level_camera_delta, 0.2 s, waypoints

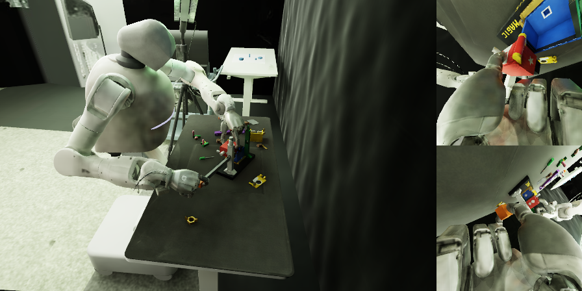R -74 701 821, 38 76 53, -82 1 58, 18, tips -49 -82 193, -47 -107 193, -28 -80 96, -7 -84 89, 10 -90 78. L 60 686 1094, -9 93 -36, 83 -13 -55, 59, tips -50 60 198, -49 132 198, -25 77 97, -6 79 93, 13 85 83. Camera 816, 0 53 85, 100 0 0

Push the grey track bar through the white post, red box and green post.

R502499502500500500482t500500500 L500500500500500500458l500500500
